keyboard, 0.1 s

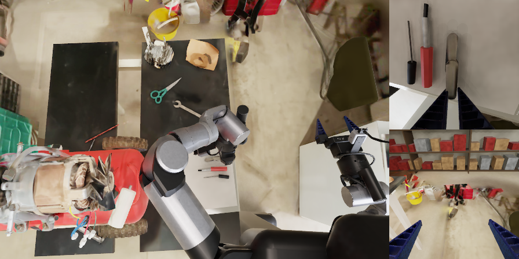R 518 869 225, -11 25 96, 99 2 11, 103. L 123 981 96, 2 96 -27, -16 27 95, 17. Camera 1008, 0 98 21, 100 0 0

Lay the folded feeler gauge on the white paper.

L> z15
